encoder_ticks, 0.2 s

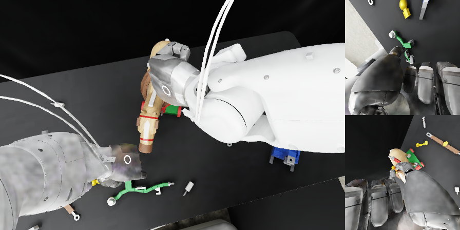R joints 141 -12 -55 106 -121 6 -20, 529 -28 295, 79 -27 -55, -34 -94 -2, 17, tips -38 -88 192, -35 -109 192, -18 -80 94, 2 -81 88, 23 -81 82. L joints 127 0 -89 101 -91 -39 11, 333 153 77, -4 24 -97, 21 -95 -25, 28, tips -40 81 194, -39 117 195, -17 77 97, 3 78 91, 24 78 85. Camera 265 36 727, 33 -7 -94, -21 -98 0
3652,1908,1418,3252,677,2119,1816,17,-38,-88,192,-35,-109,192,-18,-80,94,2,-81,88,23,-81,82,3488,2051,1035,3199,1013,1610,2175,28,-40,81,194,-39,117,195,-17,77,97,3,78,91,24,78,85

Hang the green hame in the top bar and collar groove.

3652,1908,1418,3252,677,2119,1816,19,-38,-88,191,-35,-108,191,-18,-80,94,2,-81,88,23,-81,82,3467,2085,1048,3184,872,1625,2144,31,-40,81,194,-39,117,195,-17,77,97,3,78,91,24,78,85
